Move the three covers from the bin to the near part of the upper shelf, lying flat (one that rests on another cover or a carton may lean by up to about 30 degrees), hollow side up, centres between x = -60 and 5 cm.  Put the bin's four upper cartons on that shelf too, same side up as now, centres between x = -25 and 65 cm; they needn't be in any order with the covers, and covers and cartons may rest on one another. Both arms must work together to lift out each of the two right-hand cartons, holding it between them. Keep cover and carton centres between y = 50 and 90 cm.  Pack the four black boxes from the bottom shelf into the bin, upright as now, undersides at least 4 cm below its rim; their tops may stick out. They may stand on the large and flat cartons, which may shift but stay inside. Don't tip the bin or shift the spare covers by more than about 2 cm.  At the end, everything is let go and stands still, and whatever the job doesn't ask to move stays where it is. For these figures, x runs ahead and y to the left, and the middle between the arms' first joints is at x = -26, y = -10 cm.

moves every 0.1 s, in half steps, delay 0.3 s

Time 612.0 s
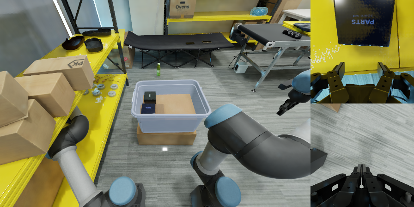C546 R667638360500600500591500541001 L277731438493598518478516404060

hold
hold
hold
L504522504500504498500
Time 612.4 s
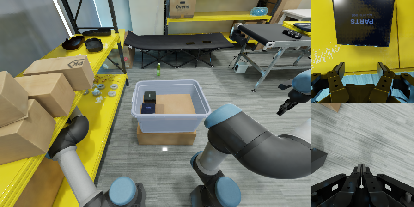C546 R667638360500600500591500541001 L277732438493598518478516404060

L508544508500506498500
L510566508500506498500
L510578506
L524566501
L536552495
L558534492494508490500
L576514489489514482500
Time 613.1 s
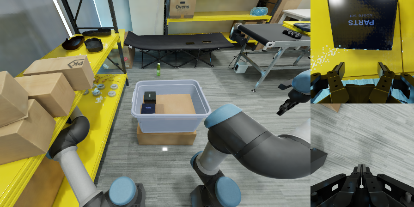C546 R667638360500600500591500541001 L277738439494598518476516404060

L596502486485524473500
L610496486481530467500
L615498479480534461500
L619498477480534459500
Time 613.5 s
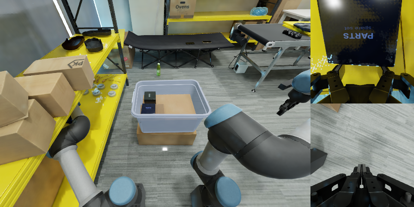C546 R667638360500600500591500541001 L283744437498599516474515405060

L617500471480530457500
L617504465480526457500
L617508459478518457500
L616510453476514459500
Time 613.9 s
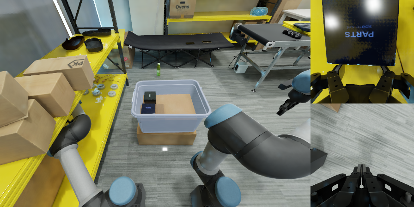C546 R667638360500600500591500541001 L296745435514599507464512407060

L616508451474510459500
L616504449474508459500
L616500447474506459500
L616496447472504461500
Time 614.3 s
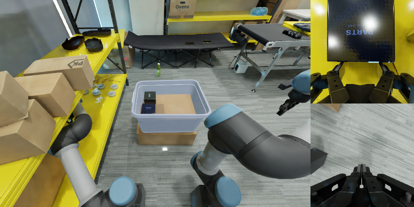C546 R667638360500600500591500541001 L310746430532595496458511410060

L616494447473504463500
L614492447471502465500
L614490447471502467500
L614490449469502467500
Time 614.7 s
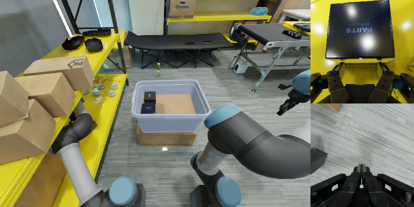C546 R667638360500600500591500541001 L324747424547587485457508410060

L614490449469502467500
L614490449469502465500
L614490447469500465500
L614490447469498465500
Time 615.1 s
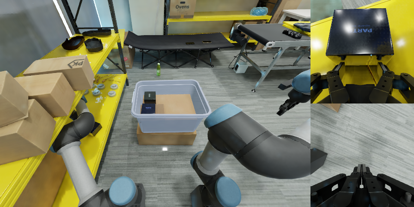C546 R667638360500600500591500541001 L336748418557578476457503410060

L596490454475496471500
L581490461479494475500
L567490467483494481500
L557492472485494485500
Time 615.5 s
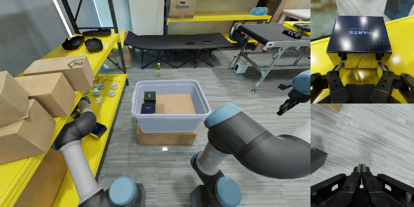C546 R667638360500600500591500541001 L351748411569564465457496410060

L541492480490496488500
L528492487494496492500
L516492493496498496500
L510492498
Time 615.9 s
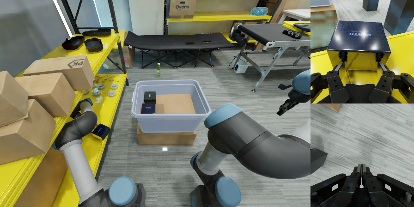C546 R667638360500600500591500541001 L359747407575554462459493409060

L506490500
L504490500
L502492500
L500494500
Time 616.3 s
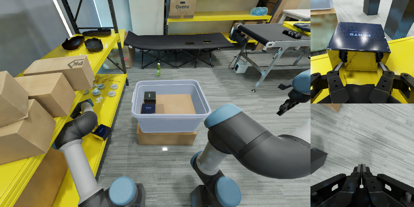C546 R667638360500600500591500541001 L362748406577551462460492409060

hold
hold
hold
hold
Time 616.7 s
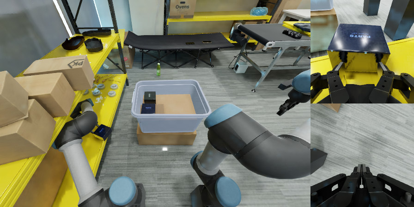C546 R667638360500600500591500541001 L362746406577551462460492409060

hold
L499494520494502508525
L496488540489504516525
L495476570481506529525
L494470594474508539525
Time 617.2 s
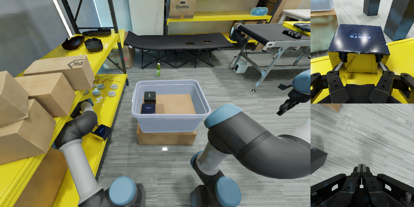C546 R667638360500600500591500541001 L362746406577551462460492409060

L508468596464512549516
L522468591456514558500
L547474572449518566500
L564478556445520572500
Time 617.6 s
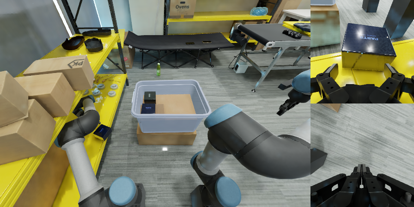C546 R667638360500600500591500541001 L361743413570556456459481411084

L579484531439522576500
L589490513437522577500
L594494492433522577500
L595496480433522575500
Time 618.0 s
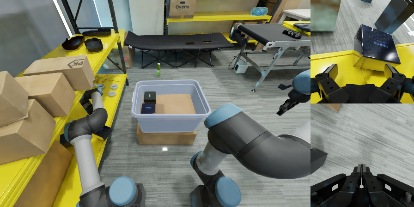C546 R667638360500600500591500541001 L366739423551561440462454420085

L595496470433522573500
L593496466435520571500
L581506467444518560500
L569516467450516552500
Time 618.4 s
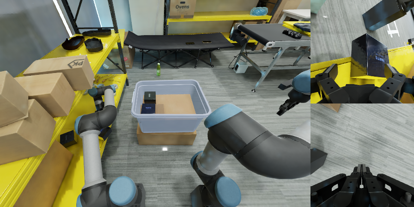C546 R667638360500600500591500541001 L376738423529556422473427437085

L547538468465512535500
L527558469477508523500
L515564461486504513500
L504564456492502506500
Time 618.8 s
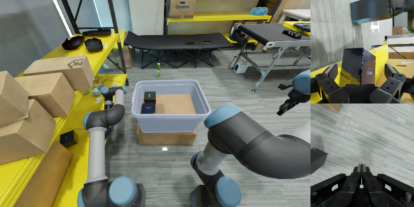C546 R667638360500600500591500541001 L387737419508538408494408462085

L503550462494502504500
L501534472
L499518484
L500510492
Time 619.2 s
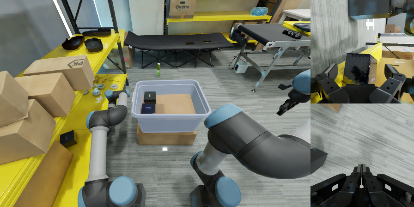C546 R667638360500600500591500541001 L390743415503531405500405469085

L500506496
hold
hold
hold
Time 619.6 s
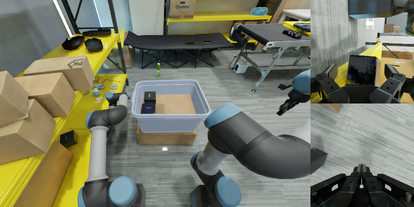C546 R667638360500600500591500541001 L390746412502530405501405470085

hold
hold
hold
L499498482
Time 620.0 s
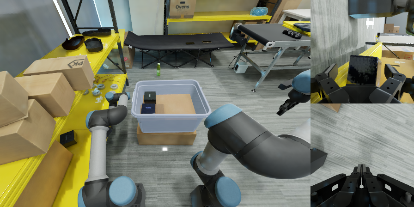C546 R667638360500600500591500541001 L390747412502530405501405470085

L501498464
L500498448
L501500436
L499500432
L499500430
L498498446
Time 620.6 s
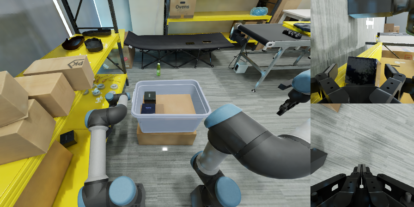C546 R667638360500600500591500541001 L390746409502530405501405470085

L499496462
L497484478500498496500
L494474488500498492500
L492464492500498490479
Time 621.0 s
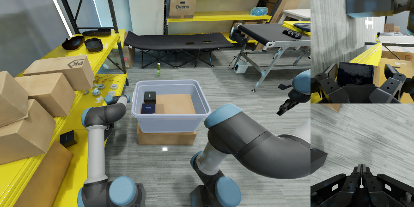C546 R667638360500600500591500541001 L390746401501530405501405470085

L492456496500498488479
L492454496500500488460
L492456498500500488460
L494462498500500490460
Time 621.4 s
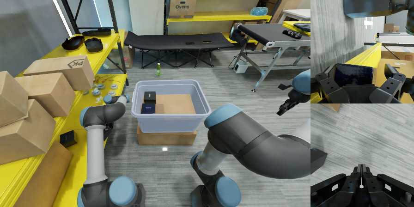C546 R667638360500600500591500541001 L390744400502530405499405470085

L494468500500498492460
L496476500500498494460
L496484500502498496460
L496490500502498498460
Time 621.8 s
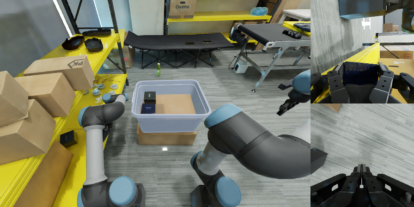C546 R667638360500600500591500541001 L389739399504530405494405470058

L498494500
L498496500
hold
hold
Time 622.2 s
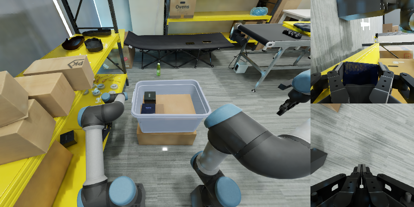C546 R667638360500600500591500541001 L389737399504530405493405470058

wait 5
L500490510
L501480520
L503460532500506498490
L506444540500510496490
L512412552504522492490
L516384561507530486490
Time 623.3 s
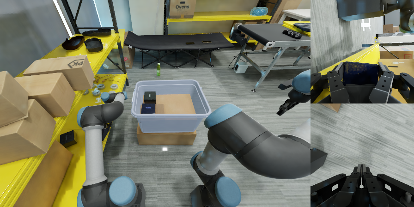C546 R667638360500600500591500541001 L388735400505530405493405469058

L527356571519546479490
L539336577529560475490
L551330578539578470490
L559328580543592468490
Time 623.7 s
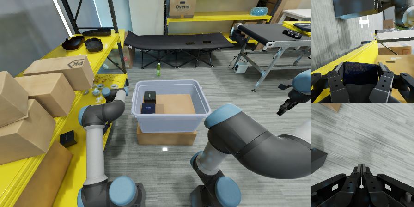C546 R667638360500600500591500541001 L389725406500532405487406469058

L569330581543604470490
L573330587541610474490
L586328593536610489490
L596328596534608501490
